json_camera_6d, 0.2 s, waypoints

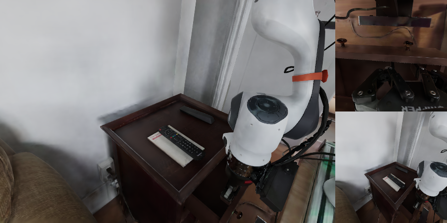R 201 262 509, 5 79 61, -70 46 -55, 44. Camera 675, 7 -85 -52
{"arm": {"position": [0.201, 0.262, 0.509], "rotation": [0.717, 0.395, -0.575, -0.696, 0.462, -0.550], "gripper": 0.044}}

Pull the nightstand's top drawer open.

{"arm": {"position": [0.219, 0.275, 0.484], "rotation": [0.714, 0.329, -0.618, -0.695, 0.443, -0.567], "gripper": 0.044}}
